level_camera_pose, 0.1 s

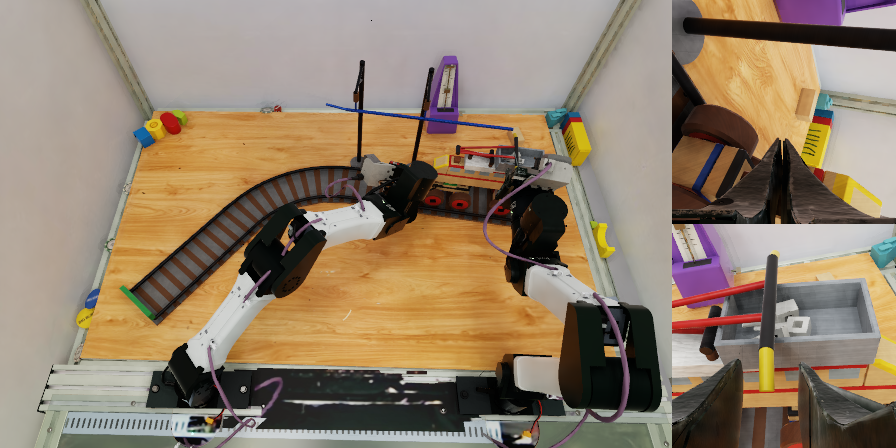R 354 762 572, 16 -1 99, 98 12 -16, 29. L 187 860 664, 18 34 92, 24 -93 30, 0. Camera 953, -2 86 51, 100 2 0
R589690393516499599598512484029 L547715416518534592524407530000

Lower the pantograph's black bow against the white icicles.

R589690393518500598598508482030
